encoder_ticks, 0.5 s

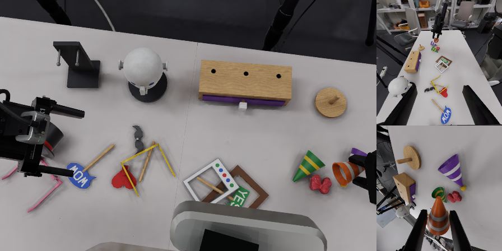R joints -41 -85 81 -89 9 -17 88, 279 -335 116, 29 48 -83, -79 -36 -49, 40. L joints 4 69 3 -111 -54 -66 5, 230 224 304, 2 -85 -52, -100 -2 -1, 88. Camera 129 11 934, 24 3 -97, 13 -99 0
1577,1086,2965,1032,2147,1849,3044,40,2097,2832,2077,781,1430,1295,2101,88

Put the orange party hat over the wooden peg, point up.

1846,1223,2579,993,2319,2081,2605,37,2097,2832,2077,781,1430,1295,2101,88
